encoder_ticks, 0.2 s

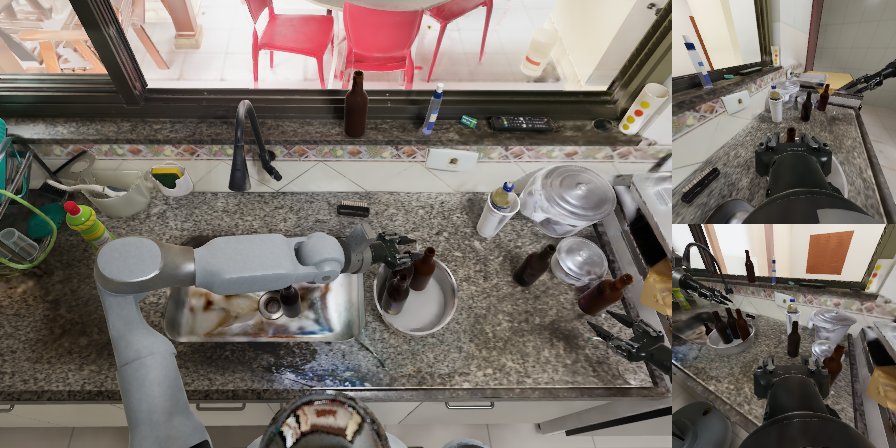R joints -130 32 105 83 45 -16 -72, 322 -629 213, 77 37 -51, 44 -90 1, 57. L joints 145 65 -99 -102 -103 13 -9, 498 -221 229, 35 -80 -49, -92 -39 0, 40. Camera 0 -4 1151, 52 -2 -85, -1 -100 1
567,2413,3245,2988,2560,1862,1229,57,3703,2786,924,893,876,2192,1949,40

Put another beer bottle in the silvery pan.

592,2380,3211,2909,2581,1891,1242,55,3681,2727,928,831,877,2200,1953,41
